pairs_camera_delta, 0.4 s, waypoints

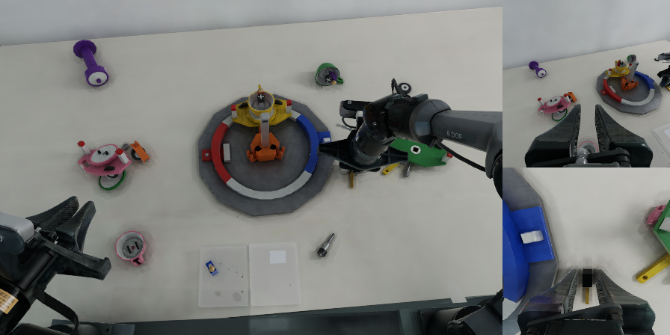R 209 -2 747, 1 34 94, 99 10 -5, 26. L -234 57 492, 26 -62 74, 96 24 -13, 21. Camera 695, -4 -43 -90

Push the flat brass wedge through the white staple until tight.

R: position x=+0 y=+1 z=+0 rotation rx=+0.0 ry=-0.1 rz=+0.1 grip=-26 | L: position x=-1 y=+0 z=+0 rotation rx=+0.0 ry=-0.1 rz=-0.1
